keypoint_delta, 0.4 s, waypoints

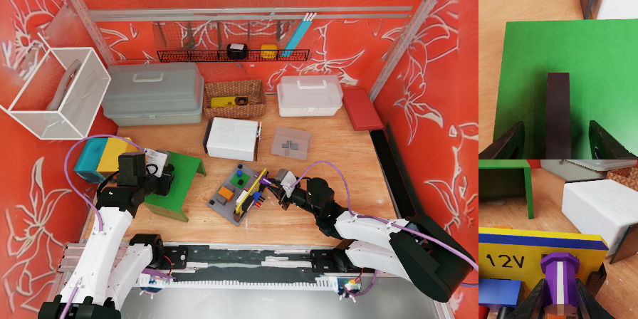R 87 740 343, -78 28 57, 57 -9 82, 21. L -259 706 358, 16 76 63, 97 1 -26, 45. Camera 845, -2 86 51, 100 2 0

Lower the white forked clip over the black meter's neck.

R499499501513492521491499486 L500500500496499501504500499
